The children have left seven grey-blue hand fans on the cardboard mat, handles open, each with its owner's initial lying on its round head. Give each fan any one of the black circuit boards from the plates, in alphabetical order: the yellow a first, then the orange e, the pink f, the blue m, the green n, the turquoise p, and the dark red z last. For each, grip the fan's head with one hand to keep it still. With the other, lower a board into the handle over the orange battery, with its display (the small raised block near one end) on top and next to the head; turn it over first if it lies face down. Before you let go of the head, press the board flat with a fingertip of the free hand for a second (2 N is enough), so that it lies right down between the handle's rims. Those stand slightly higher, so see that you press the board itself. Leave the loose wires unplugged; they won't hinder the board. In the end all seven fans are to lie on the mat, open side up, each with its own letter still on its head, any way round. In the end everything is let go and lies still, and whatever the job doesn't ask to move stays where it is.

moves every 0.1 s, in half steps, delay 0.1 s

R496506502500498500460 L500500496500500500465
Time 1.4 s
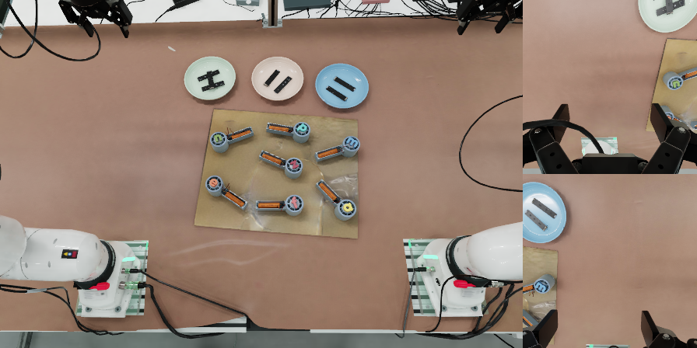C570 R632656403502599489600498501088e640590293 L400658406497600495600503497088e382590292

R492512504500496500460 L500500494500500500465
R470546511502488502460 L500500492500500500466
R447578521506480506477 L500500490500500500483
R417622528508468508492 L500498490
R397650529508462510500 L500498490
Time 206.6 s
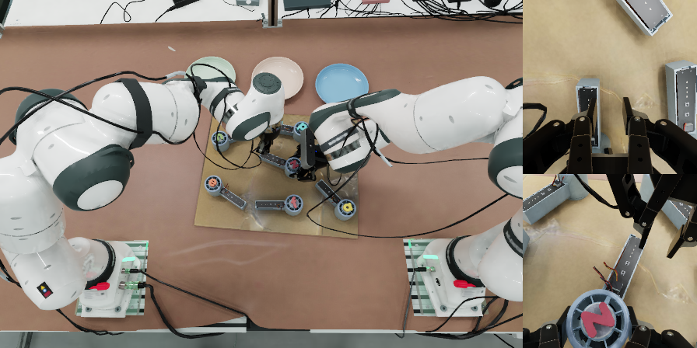C570 R521749350438578501502500600068e606604309 L499741368500600500540500591045e419609305

R504488498500500498521 L303380469500500502540
R508466502500500498508 L297380463500500500530
R512446504 L299384457500500500517
R526426505 L321398453500502500505
R540410505 L341412454
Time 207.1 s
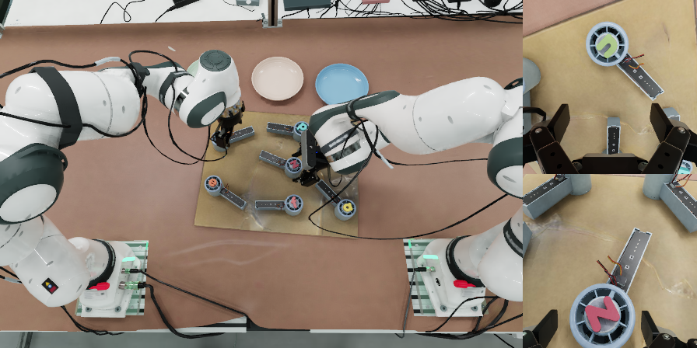C570 R523749349439579500501501600088e609602306 L465723370499600499540501592089e400595294

R576392502 L379432455
R604382499 L409450458
R636372494 L441466458
R658364492 L461478461
R664364488 L473484465
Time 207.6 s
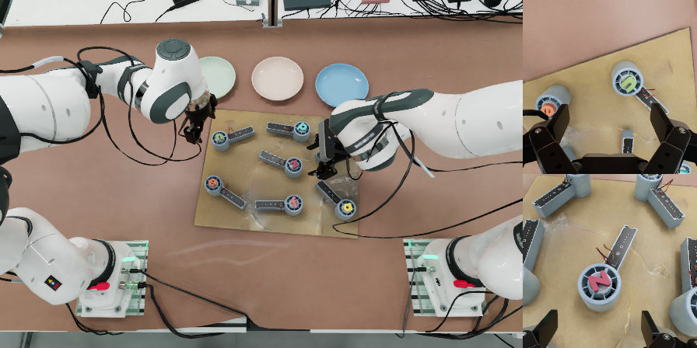C570 R543733351440580500501500600088e623593292 L453716368499600499540501592089e391590286

R662368484 L477486467
R641384482 L477486469
R619398481 L479484469
R586422484 L479484471
R562442490 L481482473
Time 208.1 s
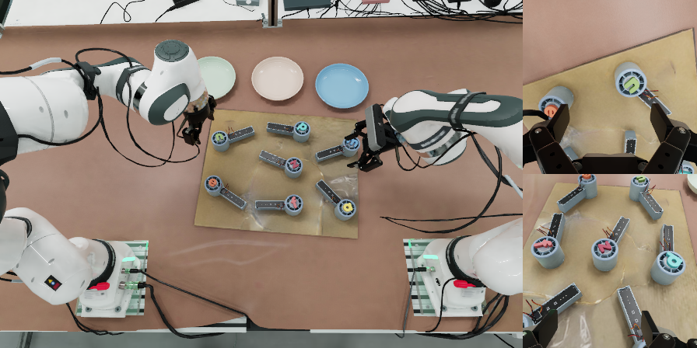C570 R565717350438578500501501600088e639588272 L452717366499600499541502591089e389590285

R538460495 L487482480
R524474499 L492484488
R514480500 L496488496
R512482502 L500496500
R510480504 L504502504
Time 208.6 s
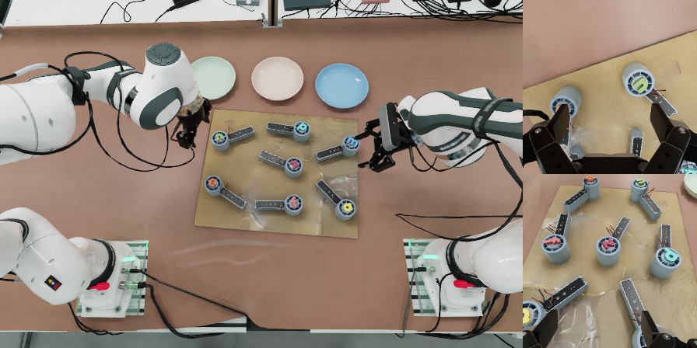C570 R567716349438578500501501600088e643588265 L450714364500600500541500591089e387589281

R510480504 L504506506
R508478504 L504506506
R506482504 L504506506
R502488500 L504506506
R502498496 L504506506
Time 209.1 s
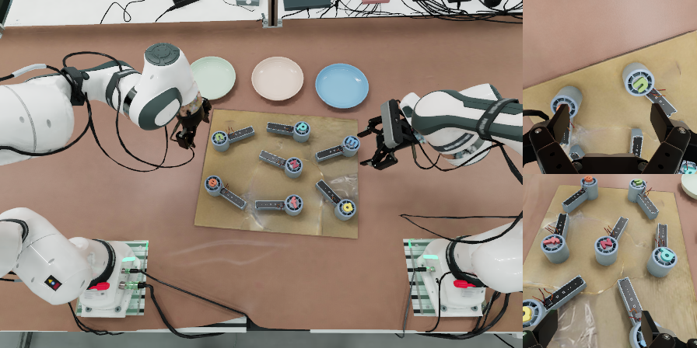C570 R569713350438579501502500600088e644588263 L450714364500600500541500591089e387589281

R500504496 L504506506
R500506498 L504504506
R500504502 L506502506
R500504504 L506498508
R500502504 L506498508
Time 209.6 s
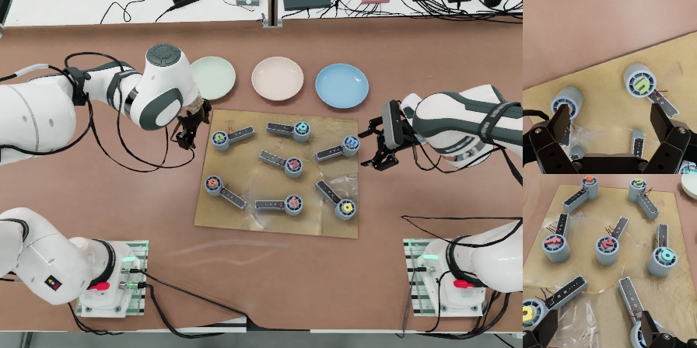C570 R569713349439579501502500600088e644588262 L450715364499600499541501591089e387589282

R498502502 L504498506
R498502502 L502498504
hold
hold
hold
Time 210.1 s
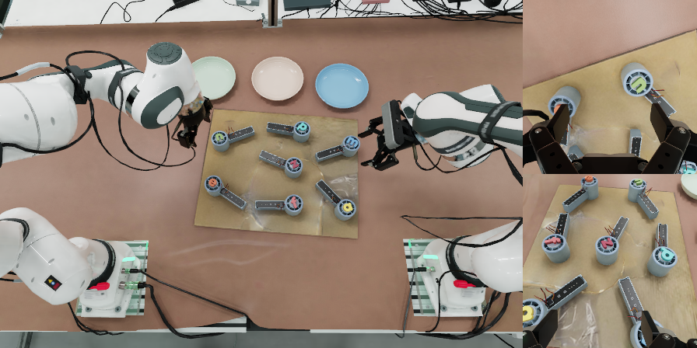C570 R569713349439579501502500600088e644588262 L450714365500600499541501591089e387589282

hold
hold
hold
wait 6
R498500504
R498500504
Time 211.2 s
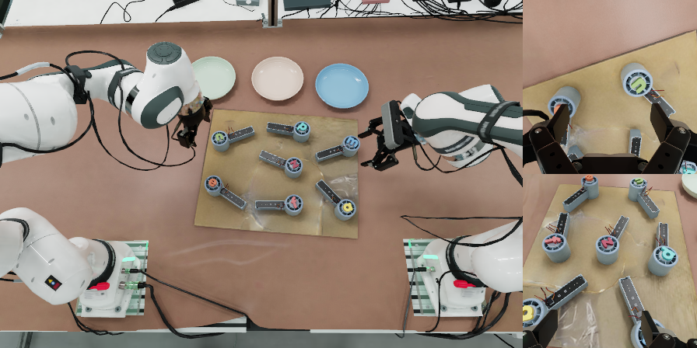C570 R569713349439579501502500600088e644588262 L450714365500600499541501591089e387589282

done
